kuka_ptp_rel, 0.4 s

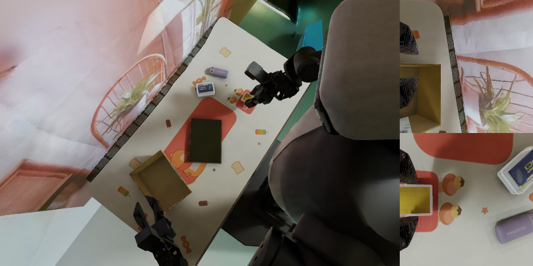R joints 19 -46 28 -112 -66 35 -39, 237 -247 40, 35 2 -94, 5 -100 0, 43. L joints 7 83 -64 -107 59 -34 20, 325 337 186, 80 -26 -54, -30 -95 3, 29. Camera 187 202 1031, 13 -19 -97, -82 -57 0

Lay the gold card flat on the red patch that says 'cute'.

R: PTP_REL {A1 -0.90, A2 1.28, A3 1.24, A4 3.16, A5 2.07, A6 -1.12, A7 2.03}
R: GRIP(30.5)
L: GRIP(30.5)
